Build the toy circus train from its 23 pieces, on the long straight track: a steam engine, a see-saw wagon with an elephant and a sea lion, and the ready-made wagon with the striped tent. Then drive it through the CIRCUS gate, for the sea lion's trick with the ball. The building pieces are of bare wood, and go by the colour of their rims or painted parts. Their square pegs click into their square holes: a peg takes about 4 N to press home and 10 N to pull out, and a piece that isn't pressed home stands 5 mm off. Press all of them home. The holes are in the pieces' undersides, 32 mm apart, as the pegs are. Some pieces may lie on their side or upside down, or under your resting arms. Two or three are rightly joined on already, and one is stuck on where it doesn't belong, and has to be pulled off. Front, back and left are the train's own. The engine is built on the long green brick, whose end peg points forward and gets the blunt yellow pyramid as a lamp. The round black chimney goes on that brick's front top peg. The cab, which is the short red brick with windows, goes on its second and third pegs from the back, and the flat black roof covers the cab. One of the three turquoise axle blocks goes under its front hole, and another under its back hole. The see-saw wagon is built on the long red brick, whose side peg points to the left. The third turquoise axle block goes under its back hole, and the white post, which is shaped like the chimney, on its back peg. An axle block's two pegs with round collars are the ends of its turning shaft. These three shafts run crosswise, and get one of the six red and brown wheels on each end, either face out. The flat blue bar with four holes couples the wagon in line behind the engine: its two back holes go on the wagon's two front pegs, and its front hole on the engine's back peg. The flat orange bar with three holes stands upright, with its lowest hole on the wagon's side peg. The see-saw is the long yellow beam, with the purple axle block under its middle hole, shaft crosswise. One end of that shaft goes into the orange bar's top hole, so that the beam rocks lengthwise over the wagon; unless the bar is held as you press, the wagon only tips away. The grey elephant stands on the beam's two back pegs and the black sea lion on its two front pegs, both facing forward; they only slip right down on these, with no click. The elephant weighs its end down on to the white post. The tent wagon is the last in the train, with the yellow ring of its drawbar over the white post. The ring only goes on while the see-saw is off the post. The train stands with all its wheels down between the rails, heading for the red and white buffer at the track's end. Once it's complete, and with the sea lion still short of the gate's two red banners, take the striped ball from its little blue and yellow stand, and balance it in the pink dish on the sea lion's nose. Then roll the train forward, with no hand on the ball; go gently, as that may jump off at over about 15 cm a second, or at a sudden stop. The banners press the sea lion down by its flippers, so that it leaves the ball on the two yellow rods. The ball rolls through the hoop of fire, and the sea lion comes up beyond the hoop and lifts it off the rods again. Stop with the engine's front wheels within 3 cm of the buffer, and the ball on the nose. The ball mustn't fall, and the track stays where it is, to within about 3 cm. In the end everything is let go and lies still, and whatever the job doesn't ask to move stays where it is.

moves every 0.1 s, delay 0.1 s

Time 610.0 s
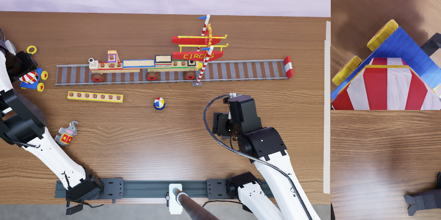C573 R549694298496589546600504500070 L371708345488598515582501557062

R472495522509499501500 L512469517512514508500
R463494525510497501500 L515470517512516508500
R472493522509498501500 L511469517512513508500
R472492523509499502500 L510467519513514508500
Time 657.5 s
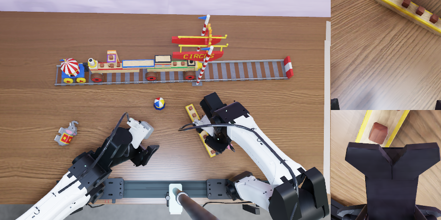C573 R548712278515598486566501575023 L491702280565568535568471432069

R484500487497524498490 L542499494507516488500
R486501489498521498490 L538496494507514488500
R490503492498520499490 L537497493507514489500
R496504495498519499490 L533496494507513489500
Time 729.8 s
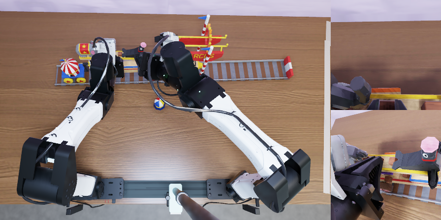C573 R485661338444550566579556525070 L453689357496545589600506502013

L499505498
L500505498
L499505498
L499505498
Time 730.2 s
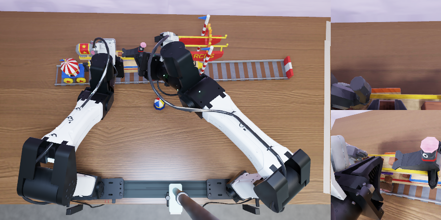C573 R485661338444550566579556525070 L453689357496545589600506502013

L500504498
L500505498
L499504498
R498504500499501503500 L499504498
R497509500498503506500 L500504498
R495516501497506511500 L500504498
R492517501497508516500 L500504498
R490514502497511521500 L500504498
R489510504497513525500 L500504498
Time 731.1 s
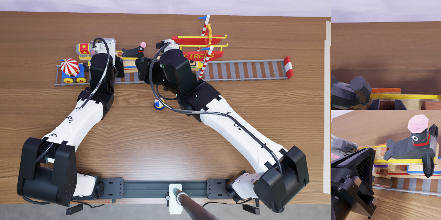C573 R484670336443550565576562518070 L453689357496545589600506502013

R489506507498514528500 L499504498
R489506508497514530500 L500504498
R489508509497514531500 L500504498
R490509508496513531500 L500504498
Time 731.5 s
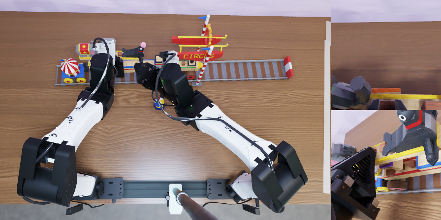C573 R482677336441542569563578506070 L453689357496545589600506502013

R490507508496513531500 L500504498
R491505507496512531500 L500504498
R491504507496511532500 L499504498
R491506506496511532500 L500504498
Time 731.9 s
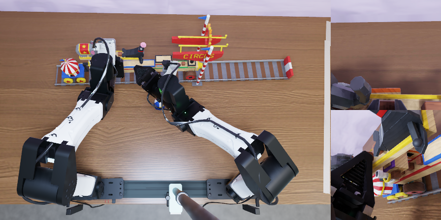C573 R480684336440533573542591494070 L453689357496545589600506502013

R492508505495510532500 L500504498
R492508505496509532500 L500504498
R495500504498507525500 L500504498
R496497504499506523500 L500504498
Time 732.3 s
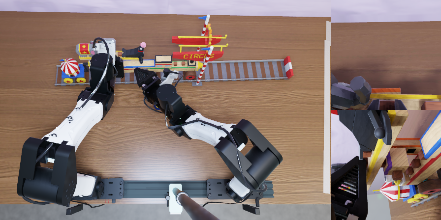C573 R477692337439524576518597484070 L453689357496545589600506502013

R496495503499505521500 L500504498
R496499503499504519500 L499504498
R497505501498504515500 L499504498
R498505501498503513500 L500504498
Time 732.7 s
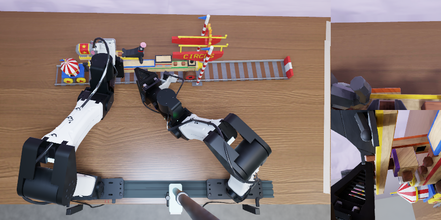C573 R476693338439515578500598481070 L453689357496545589600506502013

R498503500498503512500 L500504498
R498502501499503510500 L500504498
R498504500499503509500 L500504498
R498506500499502509500 L500504498
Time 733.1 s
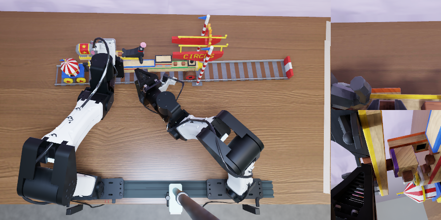C573 R475695338439511579491597479070 L453689357496545589600506502013

R499504500499502507500 L500504498
R500502500499502505500 L500504498
R501499500500502504500 L500504498
R501500500500501503500 L500504498
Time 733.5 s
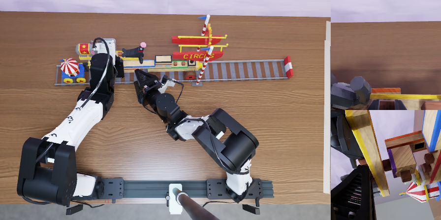C573 R474696338439509579486597478070 L453689357496545589600506502013

L500504498
L500504498
R501503500 L500504498
R500503500 L500504498
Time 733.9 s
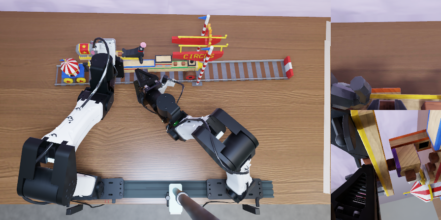C573 R475695338440508579484596479070 L453689357496545589600506502013

L500504498
L500504498
L500504499
L500504498
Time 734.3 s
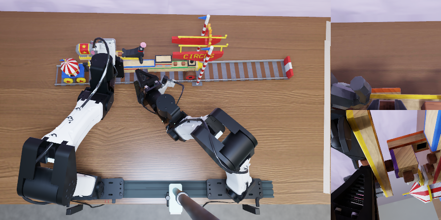C573 R475696338440508580484596478070 L453689357496545589600506502013

L500504498
L500498500498500499490
L500492501499500498490
L500494500
L500495500
L500491502
L500492502
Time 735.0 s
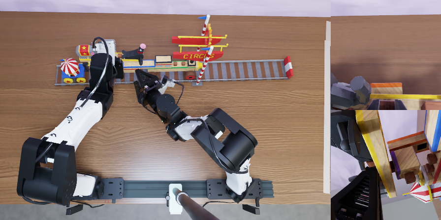C573 R475696338440508580484596478070 L453690356496548588600505501013

L500492502
L500492502
L500492501
L500492502
L500492502
L500493501
L500493501
L500493501
L500493501
L500493501
L500493501
L500493501
L500494501
L500494501
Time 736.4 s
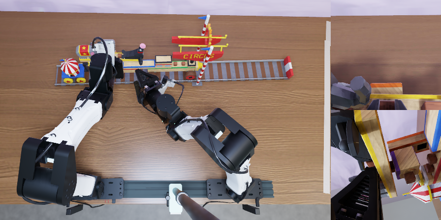C573 R475696338440508580484596478070 L453690356497547588600504502013

L500494502
L500494502
L501494502
L501494502
L501494502
L501495502
L501495502
L501495502
L501495502
L501495502
L501496502
L501496502
L501496502
L501496501
L501496501
L501496501
L500496502
L500497502
L500497501
L501497501
L501497501
L500497501
L499497502
L500497501
L501497501
L500497501
L500500501
L500502501
L500506500499500500490
L500509500
L500512499
L500515498497500500490
L499518497496500501490
L499522495494500501490
L499522495494500501490
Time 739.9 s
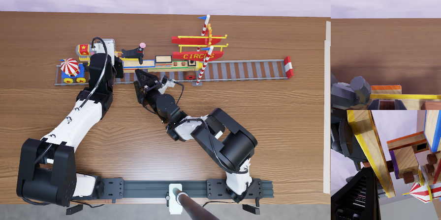C573 R475696338440508580484596478070 L453689356497546588600504501013

L499522495494500501490
L498522495494500501490
L499522495494500501490
L498522495494500501490
L498520495495500501490
L498518495495500501490
L498517494494500501490
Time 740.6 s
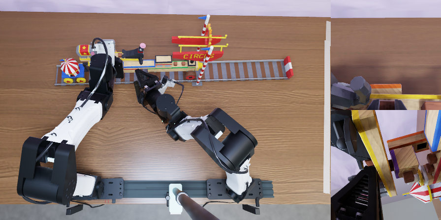C573 R475696338440508580484596478070 L453690357497546589600504501013

L498517494494500501490
L498516494494500501490
L498515495494500501490
L499513495495500501490
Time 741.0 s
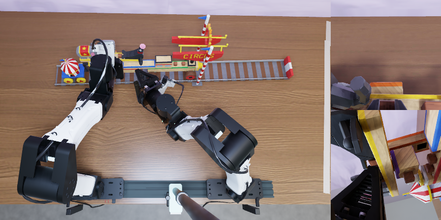C573 R475696338440508580484596478070 L452691357497546589600504501013

L499512494495500501490
L499511494495500501490
L499511495495500501490
L499510495496500501490
L500510495496500501490
L499510495496500501490
L499510495496500501490
L500509495496500501490
L500509496496500501490
L500509496496500501490
L500509496496500501490
L500509496496500501490
L500509496496500501490
L500504497498500501490
L501500499499500500490
L501496500500500500490
L501493501501500500490
L501492501
L502491501
L500491501501500497490
L499491501502500494490
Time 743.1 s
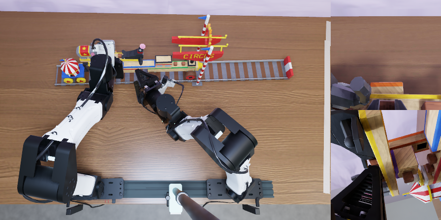C573 R475696338440508580484596478070 L452691357497547588600504502013

L497491501502500491490
L496491501502500489490
L496492500502500489490
L496492500503500488490
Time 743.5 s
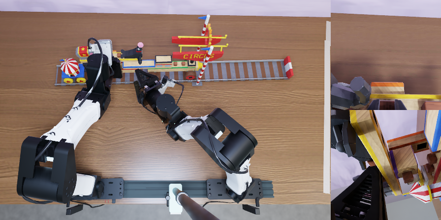C573 R475696338440508580484596478070 L452691357501547588600496501013

L496492500503500488490
L496492500503500488490
L497492500503500492490
L498492500503500495490
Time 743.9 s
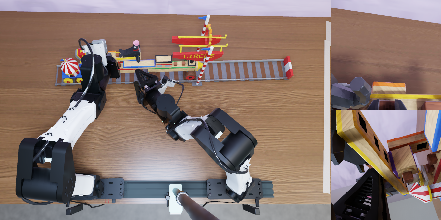C573 R475696338440508580484596478070 L450691357506547588599485501013

L499492500502500498490
L499492500
L499492501
L498492501
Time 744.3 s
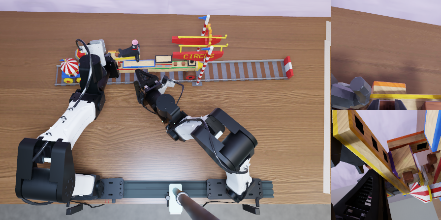C573 R475696338440508580484596478070 L450691357507546588598482502013

L498492500
L499492501
L499492501
L500492501
L500493502
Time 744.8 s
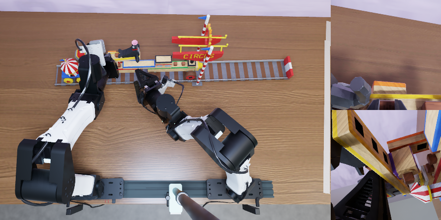C573 R475696338440508580484596478070 L450691356508547588598482501013

L500493502503500500490
L500493502
L500493502
L500494502
L500495502
L500495502
L500495502
L500495502
L500495502
L500495502
L500495502
L500496502
L500496502
L500496502
L500496502
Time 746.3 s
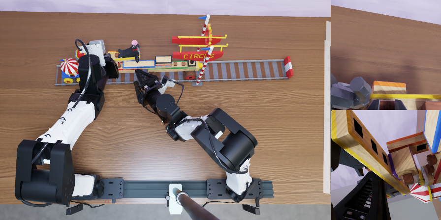C573 R475696338440508580484596478070 L450691356508547588598482501013

L500498502
L500499502
L500499502502500500514
L500499502501500500508
L500499502501500500506
L501496504
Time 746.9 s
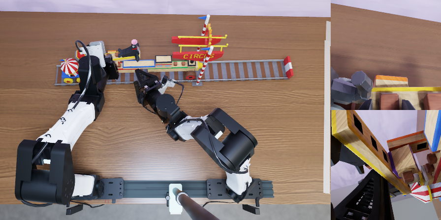C573 R475696338440508580484596478070 L450692356507547588598482501022

L501495504
L501495504
L501496504
L501496504
L501496504
L501496503
L501496503
L501496503
L501496503
L501496503
L501496503
L500496502
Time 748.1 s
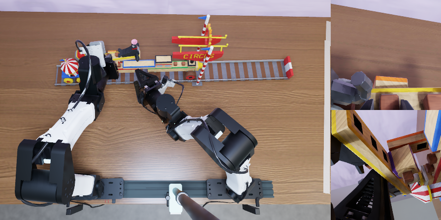C573 R475696338440508580484596478070 L450692356507547588598482501021

L500497502
L500498501
L500498501
L500498501
L500498501
L500498501
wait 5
R509500496500500497500 L500495492
R517500492499499494500 L499491484
R529500486498497489500 L498485471
R538495482498496486500 L497480459498500501500
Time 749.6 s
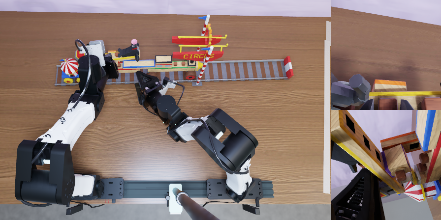C573 R476698336439512579488596477070 L450690355507545589598482501021

R531489488500497489500 L498490463496500501500
R530492488499497488500 L507508461492503503510
R530501484497495485500 L515530457487506504510
R534507482495495483500 L520539454484508505506
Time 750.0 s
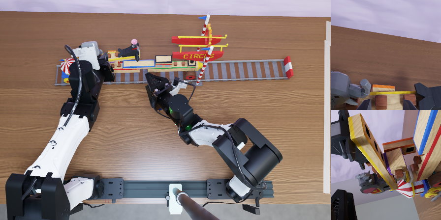C573 R486695332439518577499597476070 L450679348508540591598481499027

R536504483496496483500 L525537455486510506512
R534505482496495482500 L527535459488511507512
R534509480495494481500 L528538460488512507506
R535511480494494480500 L528541460487513508511
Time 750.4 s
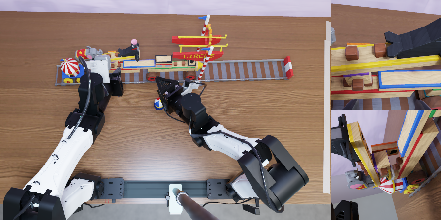C573 R496693329439529574514596474070 L459685337517547587598484490041

R534512479493494480500 L527540461488513509511
R533514478493494480500 L527539462489513509507
R534515478493494480500 L526539462489513510500
R534515478493494480500 L525539463490514510500
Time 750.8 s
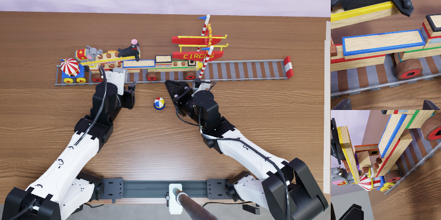C573 R505692324442541570531591473070 L470693329526554580596488477052

R533513479493495480500 L524538464490514510500
R533509479493494480500 L524540465491514510500
R533505479494494480500 L525542466491514511500
R532502482495494482500 L522544468491513511500
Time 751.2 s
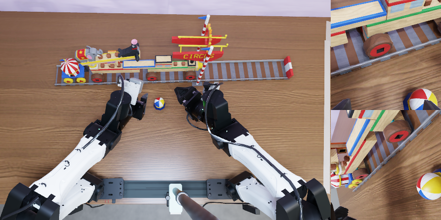C573 R515695319448555565549582470070 L481699321535559573592492462052

R535502479495494480500 L521544473492512511500
R540504476494493477500 L522543478493511510500
R530503480495494482500 L513534483495508508500
R533502479495494481500 L507531493496505507500
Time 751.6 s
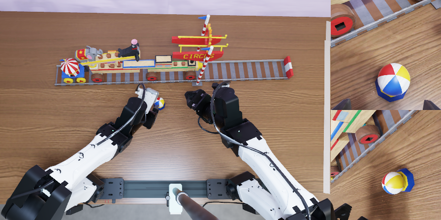C573 R525695315456566561564570470070 L490709315539567563587496450052

R536503477494493480500 L503526503498502506500
R545501475494494477500 L503526505498501505500
R548499473494493475500 L502520505498500504500
R535501477495494481500 L501508503
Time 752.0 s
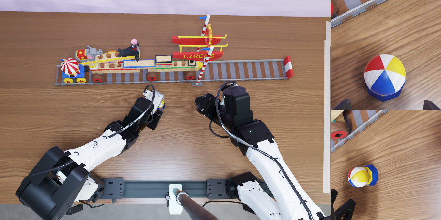C573 R535694311466576555578556471070 L493717316538571560586498448052

R536503476494494480500 L500503501
R539503475494494479500 L498504498
R534499480496496482500 L496507495499500503500
R537497479496495482500 L495509494498501504500
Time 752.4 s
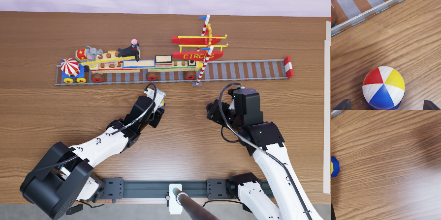C573 R545695305477584549588539474070 L494716318539569561586498448052

R540497477496495481500 L494509494498500504500
R537498479496496483500 L494509494498500504500
R535498478496495483500 L495509493497500503500
R532498479496495484500 L495509493497501503500
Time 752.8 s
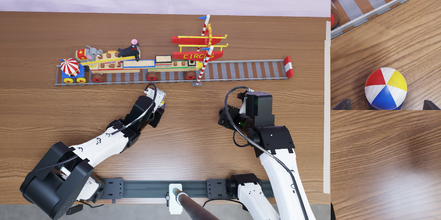C573 R556695301489588546594524477070 L494716318538569562586499449052

R531497481496496486500 L496509493497501502500
R527497483497497488500 L497507494498501502500
R522496485498497490500 L498505496
R519497486498498491500 L500502499
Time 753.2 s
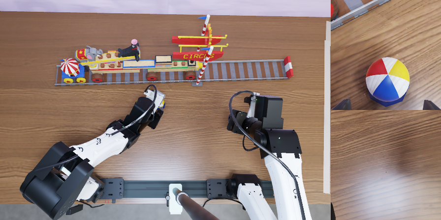C573 R564694297498590543597512480070 L493718317537571561586500448052

R516497488498498493500
R513497489498499494500
R512497490499499495500
R511496491499500495500
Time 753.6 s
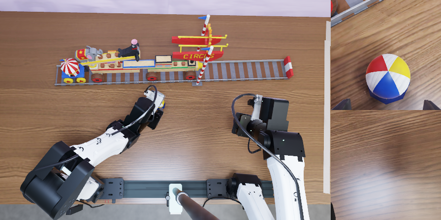C573 R568694295502591542598506483070 L492719317536571560585500448052

R512496491500500495500
R511497491499500496500
R509497492500501497500
R506498493
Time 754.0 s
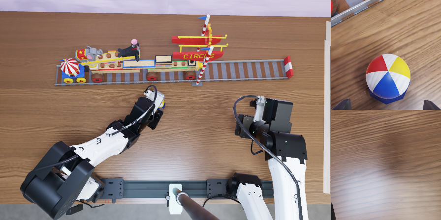C573 R571694294505591542599502484070 L492719317536571560585500448052

R503498494
R503498494
R503498494
R503498494
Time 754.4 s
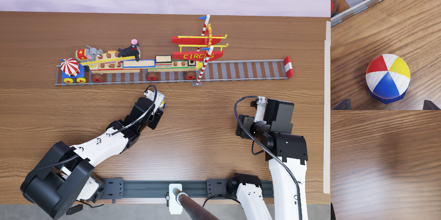C573 R571694294505591542599501485070 L492719317536571560585500448052

R503499495
R502500497
R501500498
hold
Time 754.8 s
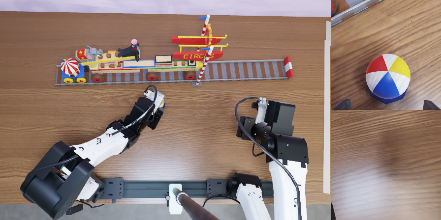C573 R572693292506591542599501483070 L492719317536571560585500448052

hold
hold
hold
L502502503
L504505507
